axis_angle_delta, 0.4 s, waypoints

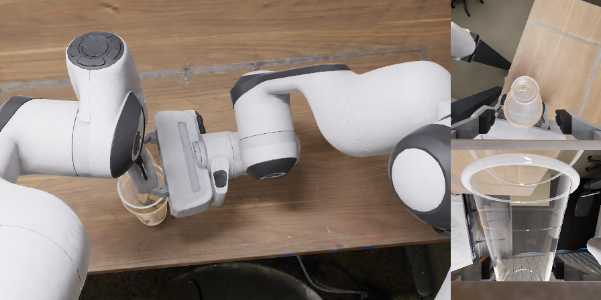R 416 144 234, -12 98 17, -99 -12 0, 70. L 419 155 298, -1 0 -100, 94 33 -1, 78. Camera 4 39 1145, 43 -4 -90, -10 -99 0

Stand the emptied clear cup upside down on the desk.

right position: 0.0 0.0 0.0; rotation: 0.98 -0.16 -0.09 0.2; gripper: 7.0
left position: -0.4 0.0 -2.6; rotation: -0.02 -0.01 1.00 18.1
